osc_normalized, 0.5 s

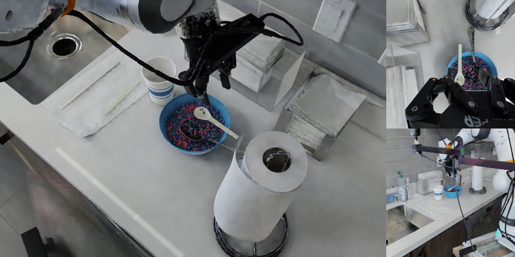R 712 -16 170, 10 -32 -94, -98 -21 -3, 60. Camera 417 -410 825, 27 44 -85, 86 -51 1

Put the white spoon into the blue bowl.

[-0.004, 0.002, -0.001, 0.004, -0.010, 0.000, -0.36]
